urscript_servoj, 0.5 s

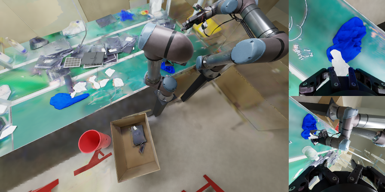R joints 66 -122 125 -61 -26 -61, 326 -6 1147, 17 91 -37, -39 41 83, 87. L joints 36 -97 148 -149 -79 -90, 343 115 821, 24 1 -97, -60 79 -14, 41. Camera -263 629 1728, 34 -17 -93, -46 -89 0
servoj([1.1504, -2.1320, 2.1731, -1.0576, -0.4489, -1.0574]) # right
rq_move(1) # right
servoj([0.6308, -1.6938, 2.5899, -2.6059, -1.3805, -1.5781]) # left
rq_move(136) # left

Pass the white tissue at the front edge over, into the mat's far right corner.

servoj([0.6310, -1.8128, 2.5330, -2.4311, -1.3806, -1.5779]) # left
rq_move(253) # left
